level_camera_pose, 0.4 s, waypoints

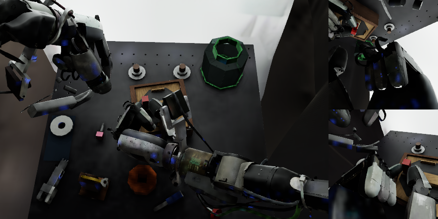R -40 629 336, -3 66 75, 99 -8 12, 10, tips 41 88 64, 42 51 69, 23 74 2, 36 73 -13, 47 71 -29. L -109 529 333, 72 61 -33, -8 55 83, 23, tips 34 -96 76, 32 -45 78, 25 -73 17, 41 -70 5, 56 -67 -8. Camera 701, 0 89 46, 100 0 0
R490657334497566575599492512010t500500500i500500500m500500500r500500500l500500500 L473632333572561467492555583023t500500500i500500500m500500500r500500500l500500500

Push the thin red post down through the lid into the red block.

R490657334496566575599492512021t500502501 L473632333572561467492554583027
